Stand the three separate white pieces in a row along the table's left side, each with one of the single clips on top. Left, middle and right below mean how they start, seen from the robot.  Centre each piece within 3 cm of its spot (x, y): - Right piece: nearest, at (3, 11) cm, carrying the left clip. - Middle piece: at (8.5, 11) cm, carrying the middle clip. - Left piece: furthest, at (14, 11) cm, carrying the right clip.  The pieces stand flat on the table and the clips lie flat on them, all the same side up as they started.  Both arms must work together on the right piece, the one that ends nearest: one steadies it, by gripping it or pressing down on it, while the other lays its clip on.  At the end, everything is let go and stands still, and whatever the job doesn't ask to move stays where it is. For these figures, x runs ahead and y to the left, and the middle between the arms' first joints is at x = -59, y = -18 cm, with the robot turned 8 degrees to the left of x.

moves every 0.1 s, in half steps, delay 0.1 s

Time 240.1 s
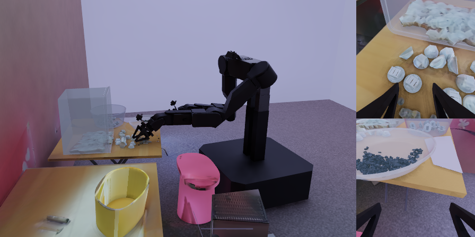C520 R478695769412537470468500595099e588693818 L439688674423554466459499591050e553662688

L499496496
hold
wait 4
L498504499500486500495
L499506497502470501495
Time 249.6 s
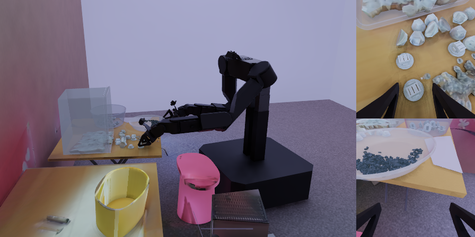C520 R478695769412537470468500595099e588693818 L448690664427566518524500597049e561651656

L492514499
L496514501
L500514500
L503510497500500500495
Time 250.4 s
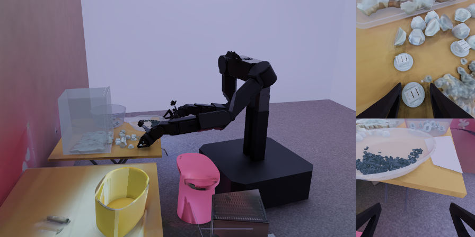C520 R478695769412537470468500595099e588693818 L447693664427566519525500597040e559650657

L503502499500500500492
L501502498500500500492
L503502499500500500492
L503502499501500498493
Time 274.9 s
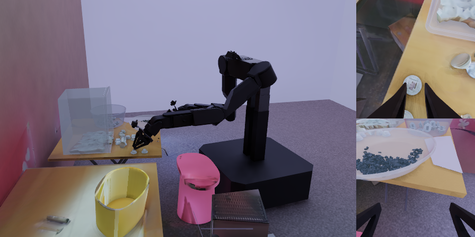C520 R478695769412537470468500595099e588693818 L443687648433569474464500593031e553651666

L550468580499540508500
L563474585499544508500
L566474582497544508500
L564470587497546508500
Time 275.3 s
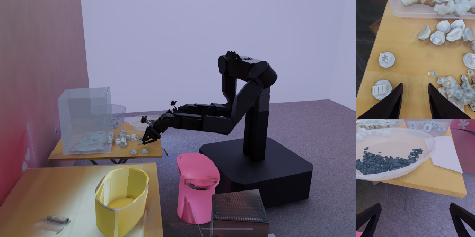C520 R478695769412537470468500595099e588693818 L454687664428569493490499599038e566664664

L565472590497546508500
L564478583497544508500
L563484578498540506500
L546490559499522504500
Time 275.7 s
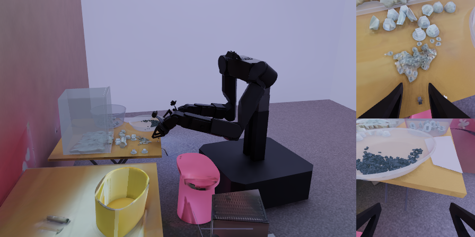C520 R478695769412537470468500595099e588693818 L467686683429568517522499598038e576670661

L533492548499506504500
L516504533
L502512529501504504500
L497514520
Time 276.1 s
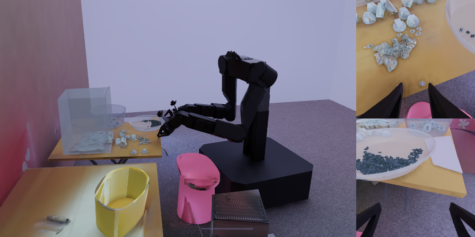C520 R478695769412537470468500595099e588693818 L473688690430568520527500596038e581673662

L498516512
L500516506
L501508503
hold
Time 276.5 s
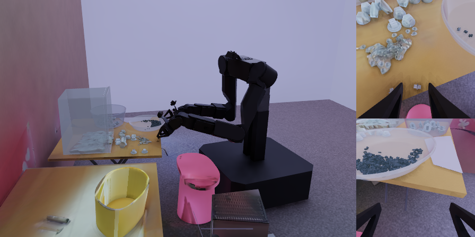C520 R478695769412537470468500595099e588693818 L472690692429567520527500596038e581674663

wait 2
L495504502499506502495
L491508501499508502495
L492510493499504497493
L494504494
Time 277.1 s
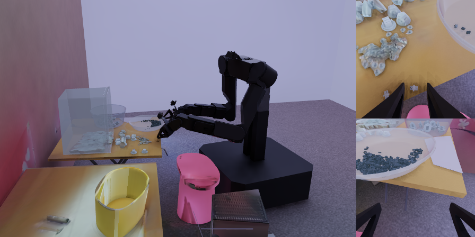C520 R478695769412537470468500595099e588693818 L472692693430568523531500595032e581674663

L491498497
L492504499
L494506498
L496508499
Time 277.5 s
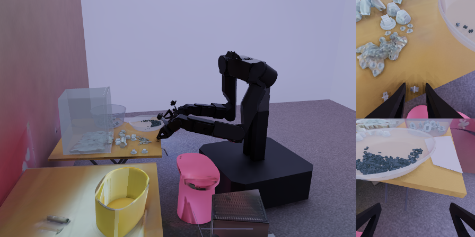C520 R478695769412537470468500595099e588693818 L471693693429567523531500595029e580674663

L496510499
L498510499
L498510499
L498510499
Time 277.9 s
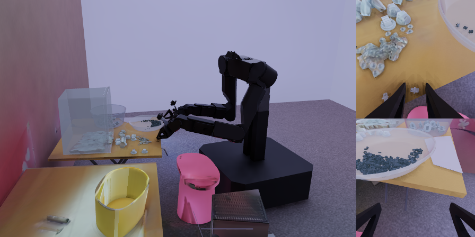C520 R478695769412537470468500595099e588693818 L471693693429566523531500595029e580674663

L498508499
L497508497
L496508499
L498510499
L499510497
L498508499
L496508499499500497495
L496508499499500497495
L499508497499500497492
L499510496499500497492
L498508493499500497492
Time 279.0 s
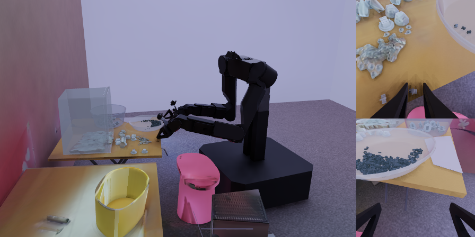C520 R478695769412537470468500595099e588693818 L471693694429566524532500595020e580674664

L497506490499498497493
L497508490499498497494
L500508489497498497495
L500508489497498497495
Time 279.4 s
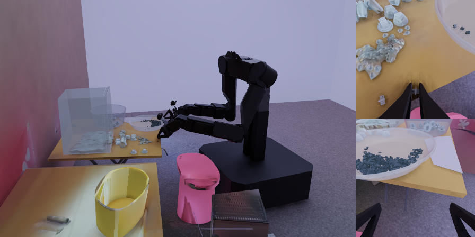C520 R478695769412537470468500595099e588693818 L471693695429566524532500595011e580674664

L500506489497498497495
L498506489497498497495
L498506489499498497506
L498506489
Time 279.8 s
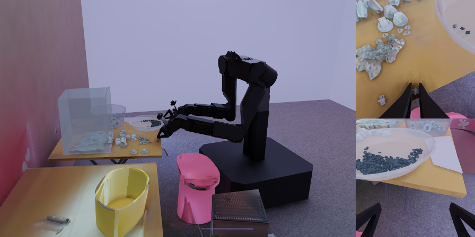C520 R478695769412537470468500595099e588693818 L471693695429566524532500595010e580674664

L500508489
L500506489
L498506489
L498506489
L498506489
L498506489
R500476500503492499471 L499480491
R502452501505484498471 L499454496
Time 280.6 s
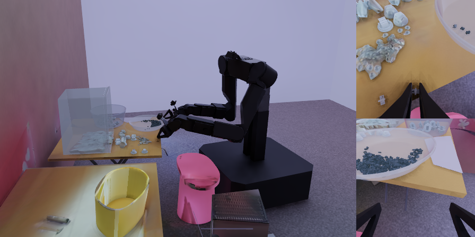C520 R478696769413539470467501594093e587693820 L471693695430567524532500595011e580674664

R497406501505474504485 L494434481
R495378496505466504500 L488422468499500508500
R490384479506468506470 L475428429497494509500
R492406459507472509469 L473448405497492508500
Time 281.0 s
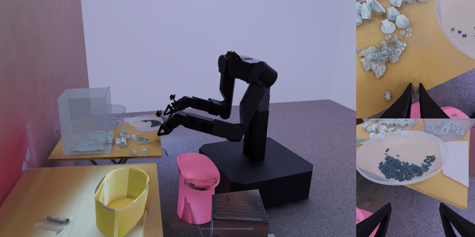C520 R480683767423545455449499586063e578690827 L471687692432569524531499595011e578672662

R497450416506466502482 L471472381499486504500
R497474386505458498500 L470488368500480500500
R489492379508456495500 L470492361498480499500
R484504381511458493500 L468486365498482499500
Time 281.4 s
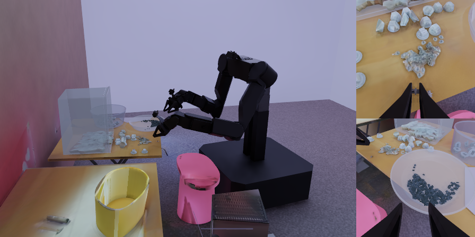C520 R480673749437547438428496569037e562687825 L466684673429568518524500597011e577666655

R486508380512458491500 L472486373500482500500
R487508378512458491500 L473488382500484500500
R488506374510458491500 L479498411498490499500
R490506369510456491500 L481500436498494499500
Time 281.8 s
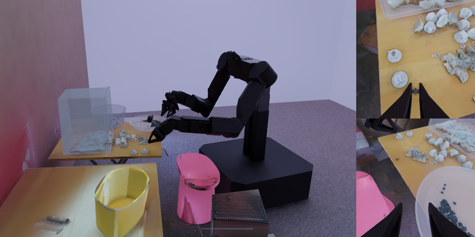C520 R479673726461554426410494543038e542681816 L461683653427568511516501599010e573658650

R485516373512456491500 L484506467
R479524375512458490500 L483510483
R471544387512462490500 L487502495
R463560397512462490500 L490492498
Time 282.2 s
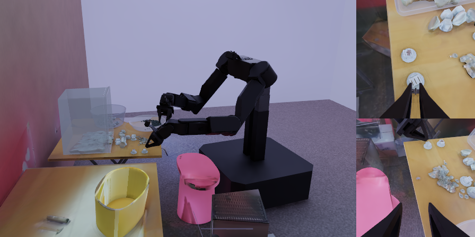C520 R477674700489560421401495511038e523669800 L459687647428569509513501599010e571655648

R467572426514480490500 L489482500
R472572449514496492500 L491480497
R493556468507498492500 L492480497
R501544481506500494500 L492480497
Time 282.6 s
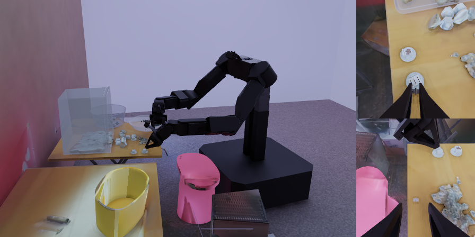C520 R472684686502563422400498497038e513656786 L458687647428569509513501599010e571655649

R495518492 L492484497
R496500494 L496492499
R498496495
R500496494
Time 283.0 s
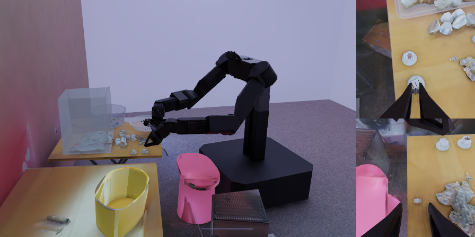C520 R472688685503564424400501497038e513655784 L457685647427568509513501599010e570654648

R500498494
R500496494
R499498496
hold
hold
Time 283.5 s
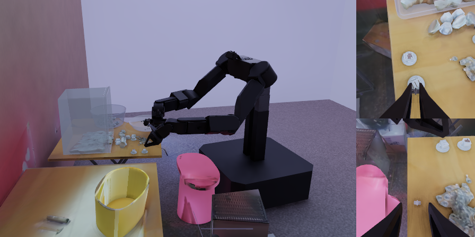C520 R472688684503565424400500497038e513655783 L457685647427568509513501599010e570654648

hold
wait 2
L496508501
L492512504
L492514505
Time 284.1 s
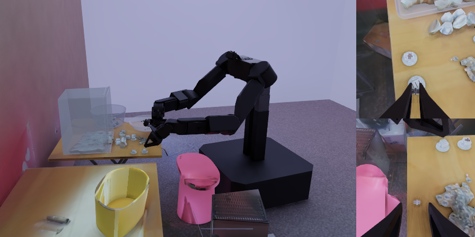C520 R472688684503565424400500497038e512655783 L457686647427568509513501599010e570654648

L488510509
L488510509
L492508505
L494506506
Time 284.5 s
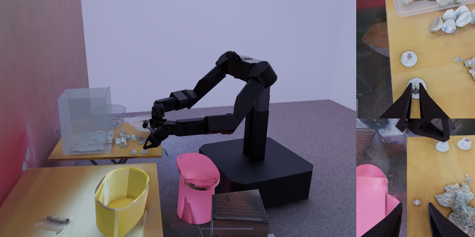C520 R472688684502565424400500497038e512655783 L456689647427568509513501599010e568653649

L492504505
L492500504
L496500505
L498500506
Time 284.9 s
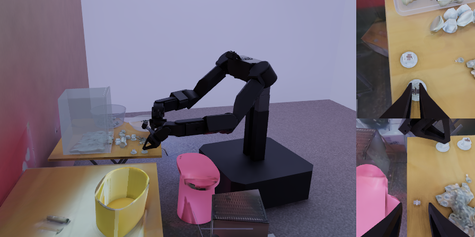C520 R472688684503565424400500497038e512655783 L455689647427568509513501599010e567652650

L498500506
L498500506
L498500506
L498500506
L499500504
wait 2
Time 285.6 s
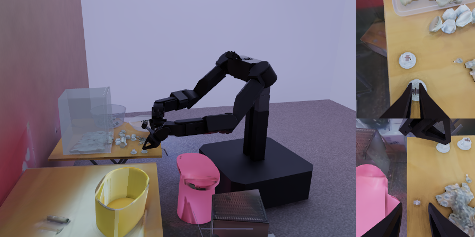C520 R472688684503565424400500497038e512655783 L455689648427568509513501599010e567652650

hold
R500510494500500500492 L500500500502500501514
R498516489500500500492 L500500500502500501510
R499518491501500498495 L501500498502500501506
R498516495
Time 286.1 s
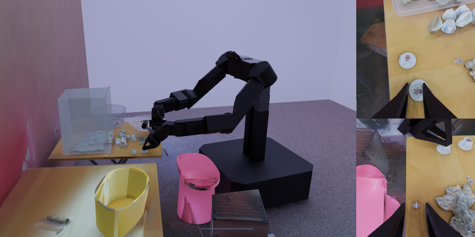C520 R472690682502564423400500497029e512654782 L454689648427568509514501599021e567652650

R497516497
R498516495
R500510494
R501510498
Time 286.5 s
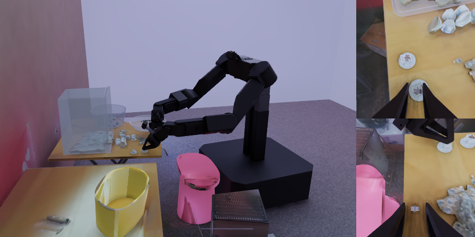C520 R471692681502564424400500497029e512653780 L454690648427568509514501599021e567652650

R500514500
R501512503
R501510503
R503508503
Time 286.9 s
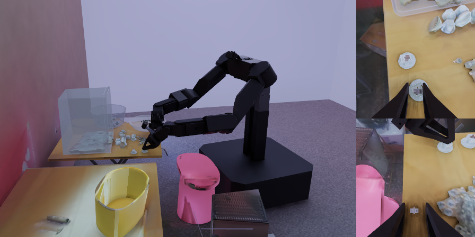C520 R471693680502564423400500497029e512652779 L454690648427568510514501599021e567652650

R503508503
R503508503
R503508503
R503508503
R501506503
R501506503
R501504503
R499504502
R499504502
R499504502
R499504502500500500495
R499504502500500500495
R499504502502500501492
R499504502502500501492
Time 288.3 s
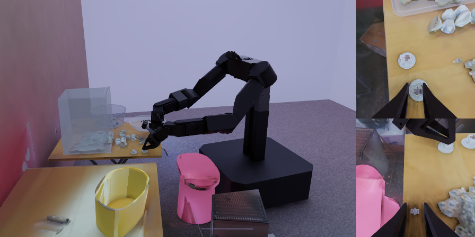C520 R471693680503564423400500496023e512652779 L454690648427568510514501599021e567652650

R499504502502500501492
R499504502500502500493
R499504502500502500494
R499504502500502500495
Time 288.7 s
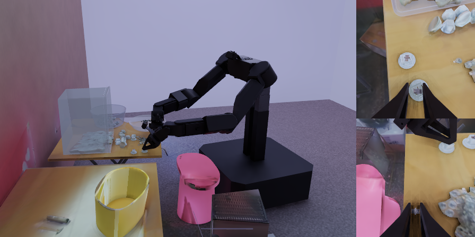C520 R471693680503564423400499496012e512652779 L454690648427568510514501599021e567652650

R499504502500500500495
R499504502500500500495
R501504503500500500495
R501504503501500498506
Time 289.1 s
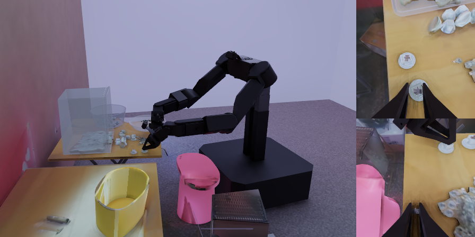C520 R471693680503564423400499496010e512652779 L454690648427568510514501599021e567652650

R501504503
hold
R499502504
R499504502
hold
R499504502
R499504502
R499480508 L499478504
R498458512 L498456506
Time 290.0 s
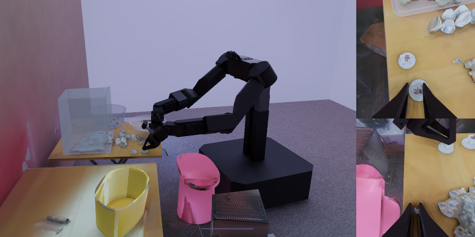C520 R471693681503565424400500496010e511652780 L455690648428568510514500599021e567652650

R491422531491496501500 L486454539499502504530
R482392551482492502500 L473452573499506508530
R465392583475488504500 L463470614500514511517
R464406600471482502500 L453480640502520518500
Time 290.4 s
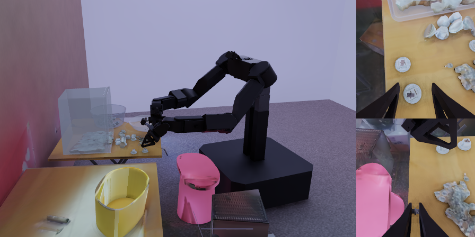C520 R471683689509563423400503491010e511653786 L453684654428569510513500599049e565653652

R459438606478484503500 L457488642503520516500
R457456599480488503500 L465494632500520513500
R465470572484492503500 L472502600499512508500
R473480552491496501500 L474508576499506502500
